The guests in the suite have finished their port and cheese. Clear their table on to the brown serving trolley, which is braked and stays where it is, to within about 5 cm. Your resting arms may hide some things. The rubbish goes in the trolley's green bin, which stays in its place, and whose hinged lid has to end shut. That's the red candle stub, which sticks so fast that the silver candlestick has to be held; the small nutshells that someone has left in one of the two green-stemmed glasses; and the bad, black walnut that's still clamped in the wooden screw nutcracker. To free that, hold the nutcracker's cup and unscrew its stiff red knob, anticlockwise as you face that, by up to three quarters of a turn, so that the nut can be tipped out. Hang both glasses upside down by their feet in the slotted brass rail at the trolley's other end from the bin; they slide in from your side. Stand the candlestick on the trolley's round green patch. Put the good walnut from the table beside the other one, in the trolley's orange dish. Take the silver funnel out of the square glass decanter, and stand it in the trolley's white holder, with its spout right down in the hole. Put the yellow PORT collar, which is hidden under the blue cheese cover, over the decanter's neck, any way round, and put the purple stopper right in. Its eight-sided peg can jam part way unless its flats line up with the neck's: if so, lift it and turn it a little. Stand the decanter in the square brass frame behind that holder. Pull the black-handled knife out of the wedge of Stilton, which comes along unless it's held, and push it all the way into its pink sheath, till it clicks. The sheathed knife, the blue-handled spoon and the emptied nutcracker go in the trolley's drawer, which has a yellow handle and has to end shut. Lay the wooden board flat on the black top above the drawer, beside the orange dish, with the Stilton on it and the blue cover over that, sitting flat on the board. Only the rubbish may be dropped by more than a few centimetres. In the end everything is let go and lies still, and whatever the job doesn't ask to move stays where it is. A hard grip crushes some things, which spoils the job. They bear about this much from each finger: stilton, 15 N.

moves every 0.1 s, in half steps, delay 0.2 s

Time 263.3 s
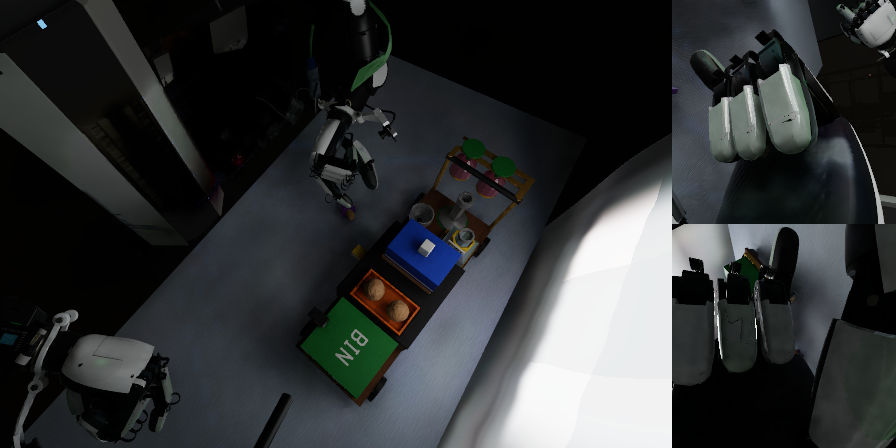C565 R430642238503594466401500490046 L511660340529585456422495438046

L475526521495518493500
L478522515497514496500
L483518510497512496500
L487516508497512496500
L489516509497512496500
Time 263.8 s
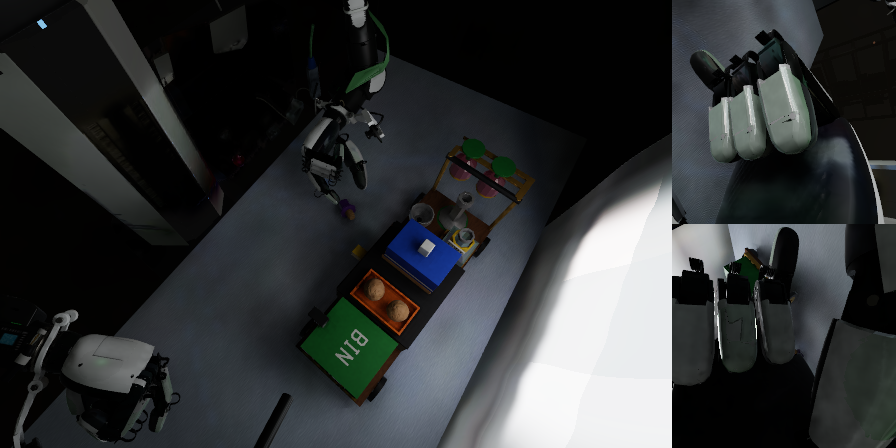C565 R430642238503594466401500490046 L507664343529580448414497448046

L489514509495510495500
L489514509495510495500
L489516509497510496500
L491512507499508496500
L496508503
